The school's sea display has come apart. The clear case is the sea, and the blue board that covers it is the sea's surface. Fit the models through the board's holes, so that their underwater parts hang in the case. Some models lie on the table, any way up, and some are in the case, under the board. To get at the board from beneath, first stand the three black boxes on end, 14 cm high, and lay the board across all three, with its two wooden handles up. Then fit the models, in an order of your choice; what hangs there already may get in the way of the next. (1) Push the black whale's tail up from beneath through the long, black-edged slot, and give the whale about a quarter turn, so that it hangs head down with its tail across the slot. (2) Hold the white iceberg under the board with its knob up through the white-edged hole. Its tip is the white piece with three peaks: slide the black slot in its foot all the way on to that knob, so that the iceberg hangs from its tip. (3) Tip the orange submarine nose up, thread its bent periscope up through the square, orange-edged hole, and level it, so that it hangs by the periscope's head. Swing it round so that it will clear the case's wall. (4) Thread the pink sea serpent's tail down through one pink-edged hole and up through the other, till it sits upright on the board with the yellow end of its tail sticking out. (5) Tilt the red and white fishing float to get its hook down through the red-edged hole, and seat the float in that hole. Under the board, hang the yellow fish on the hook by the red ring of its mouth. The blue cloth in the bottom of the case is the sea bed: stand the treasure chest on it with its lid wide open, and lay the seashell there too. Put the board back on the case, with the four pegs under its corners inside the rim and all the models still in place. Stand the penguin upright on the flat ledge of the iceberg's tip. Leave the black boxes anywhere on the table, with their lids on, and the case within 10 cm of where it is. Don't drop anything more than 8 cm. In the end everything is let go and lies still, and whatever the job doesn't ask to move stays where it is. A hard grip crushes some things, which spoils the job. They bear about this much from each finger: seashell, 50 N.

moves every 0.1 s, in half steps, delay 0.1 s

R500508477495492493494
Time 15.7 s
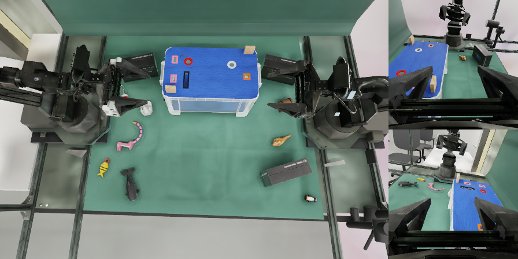C572 R546648323400505502501481598074 L464644322600507501501492400074

R498518451489482487494
R500522429485474482500
R502520422484472481500
R501508442488480485500
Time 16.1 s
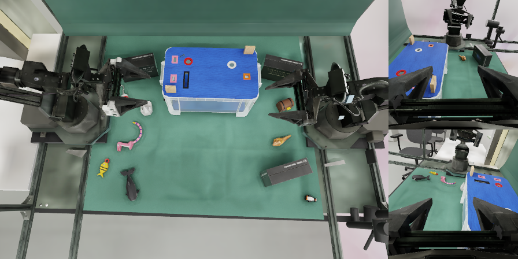C572 R547655311402517486485490598069 L464644322600507501501492400074

R505506440490480485500
R511510434486480482500
R509504441488482485500
R514506441489482483500
